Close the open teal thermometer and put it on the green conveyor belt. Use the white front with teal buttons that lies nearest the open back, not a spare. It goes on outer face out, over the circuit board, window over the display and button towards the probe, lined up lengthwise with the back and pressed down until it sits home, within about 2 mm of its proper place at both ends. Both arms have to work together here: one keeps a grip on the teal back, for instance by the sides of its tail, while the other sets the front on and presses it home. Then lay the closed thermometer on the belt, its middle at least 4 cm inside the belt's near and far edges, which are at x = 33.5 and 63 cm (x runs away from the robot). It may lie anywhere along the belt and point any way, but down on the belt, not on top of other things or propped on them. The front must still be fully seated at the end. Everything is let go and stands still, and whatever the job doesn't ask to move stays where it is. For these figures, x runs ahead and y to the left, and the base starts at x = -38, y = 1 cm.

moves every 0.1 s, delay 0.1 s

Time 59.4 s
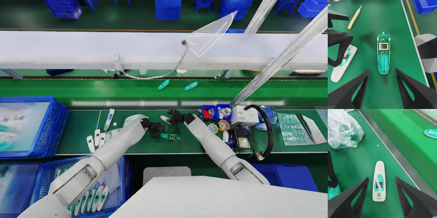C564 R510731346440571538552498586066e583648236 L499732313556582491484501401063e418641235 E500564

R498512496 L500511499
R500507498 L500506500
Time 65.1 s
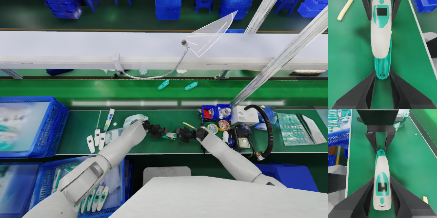C564 R522730309431571514519499598037e608643218 L500740312557582491483500401032e423642237 E500564

R492502504
R493502504
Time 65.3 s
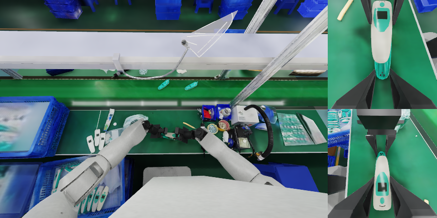C564 R521730310431571514519499598037e607644218 L500740312557582491483500401032e423642237 E500564

R494502503
R496501502
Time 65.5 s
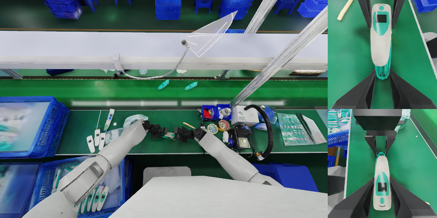C564 R519731310431571514519499598037e606644219 L500740312557582491483500401032e423642237 E500564

R498500501
hold
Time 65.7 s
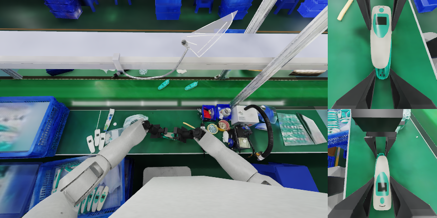C564 R519731310431571514519499598037e605645219 L500740312557582491483500401032e423642237 E500564

hold
R495503501
R492506500
